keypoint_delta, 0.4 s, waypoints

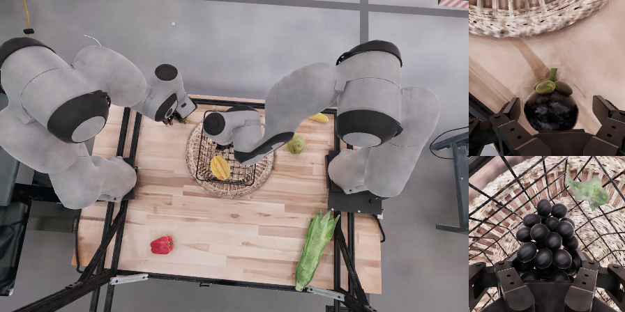R -15 1081 292, 13 98 13, 73 -1 -68, 56. L -236 1096 397, -8 99 -8, -70 -11 -71, 85. Camera 1130, 0 98 20, 100 0 0

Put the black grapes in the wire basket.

R491508498490499518514500492 L500507504537506541462493466
